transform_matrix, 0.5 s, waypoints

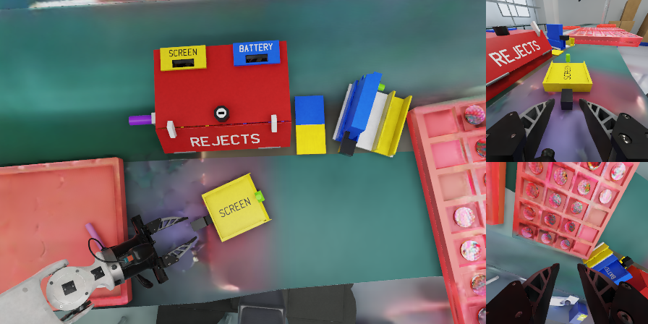R 444 -470 248, 15 9 -98, -50 87 0, 32. L 226 168 37, 37 -79 -49, -90 -43 0, 43. Camera 301 -1 868, 9 5 -99, 0 -100 -5
right matrix: -0.854 -0.498 0.151 0.444 -0.490 0.867 0.089 -0.470 -0.176 0.002 -0.984 0.248; gripper: 0.032
left matrix: 0.208 -0.905 0.372 0.226 -0.444 -0.426 -0.788 0.168 0.872 -0.001 -0.490 0.037; gripper: 0.043

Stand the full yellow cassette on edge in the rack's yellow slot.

right matrix: -0.854 -0.497 0.151 0.444 -0.489 0.867 0.090 -0.470 -0.175 0.003 -0.984 0.248
left matrix: 0.205 -0.910 0.361 0.239 -0.447 -0.415 -0.793 0.139 0.871 0.001 -0.491 0.012; gripper: 0.036
